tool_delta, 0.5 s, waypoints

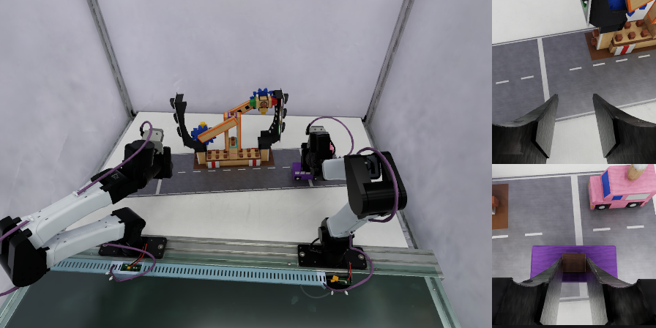R 225 740 785, 1 50 86, 100 0 -1, 26. L -280 667 707, 12 34 93, 99 0 -13, 43. Camera 819, -1 69 73, 100 1 0

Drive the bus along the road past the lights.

R493553503509500496474 L500500500500500500499
